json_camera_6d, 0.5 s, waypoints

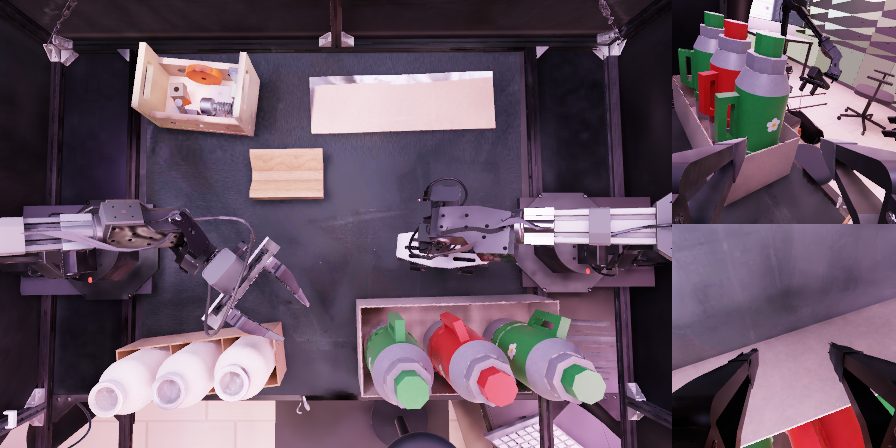R 202 80 766, 23 34 91, 96 5 -26, 52. L -70 145 619, 78 62 7, -59 77 -25, 57. Camera 857, 0 -7 -100
{"right": {"position": [0.202, 0.080, 0.766], "rotation": [0.134, -0.938, 0.320, 0.963, 0.048, -0.264], "gripper": 0.052}, "left": {"position": [-0.070, 0.145, 0.619], "rotation": [0.206, -0.157, -0.966, -0.586, 0.770, -0.251], "gripper": 0.057}}

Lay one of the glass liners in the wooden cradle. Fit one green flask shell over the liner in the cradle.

{"right": {"position": [0.123, 0.133, 0.693], "rotation": [0.043, -0.670, 0.742, 0.997, -0.019, -0.075], "gripper": 0.047}, "left": {"position": [-0.151, 0.199, 0.603], "rotation": [0.026, -0.063, -0.998, -0.916, 0.398, -0.049], "gripper": 0.057}}
